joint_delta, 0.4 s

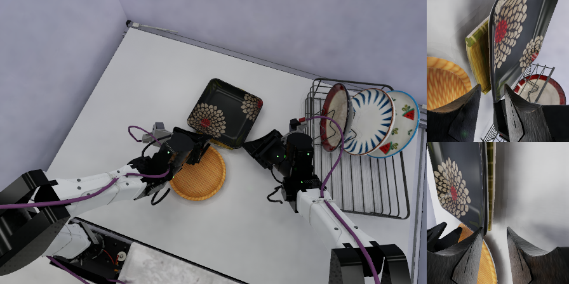R joints 24 115 61 18 -21 53, 417 -28 51, 55 62 -55, -5 -64 -77, 29. L joints -31 97 41 18 -19 -103, 388 103 63, 80 -10 -59, 58 -9 81, 30. Camera 155 -5 774, 31 11 -94, 33 -94 0

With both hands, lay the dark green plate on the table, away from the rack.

R504536542512508513501 L508548526519505505501
